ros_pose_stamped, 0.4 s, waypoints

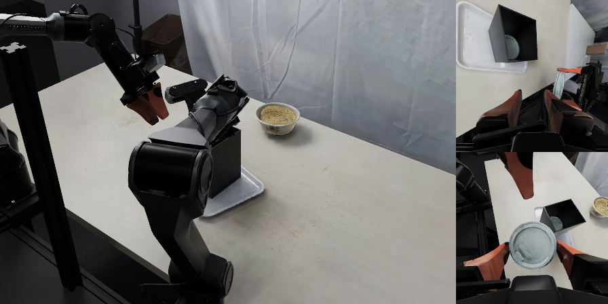R 203 -92 218, 20 59 -78, 95 -30 1, 91. L 230 31 227, 6 -66 -75, -9 -75 65, 40. Camera -454 -725 834, 63 52 -57, 63 -78 -1
right_pose: {position: {x: 0.2033, y: -0.0923, z: 0.2184}, orientation: {x: -0.760, y: -0.559, z: -0.270, w: 0.190}}
right_gripper: {position: 0.0906}
left_pose: {position: {x: 0.2305, y: 0.0311, z: 0.2266}, orientation: {x: 0.935, y: -0.030, z: 0.043, w: 0.351}}
left_gripper: {position: 0.0395}

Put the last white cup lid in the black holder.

right_pose: {position: {x: 0.2184, y: -0.0749, z: 0.2177}, orientation: {x: -0.762, y: -0.556, z: -0.280, w: 0.180}}
right_gripper: {position: 0.0868}
left_pose: {position: {x: 0.2184, y: 0.0261, z: 0.2494}, orientation: {x: 0.898, y: -0.027, z: 0.062, w: 0.435}}
left_gripper: {position: 0.0406}
